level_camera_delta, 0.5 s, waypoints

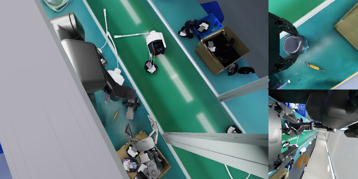R 12 773 58, -32 12 94, 91 -23 34, 103. L -19 1186 176, 0 100 -3, -100 0 9, 87. Camera 1206, 0 97 24, 100 0 0

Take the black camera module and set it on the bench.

R500500500500500500499 L501510495502500500459
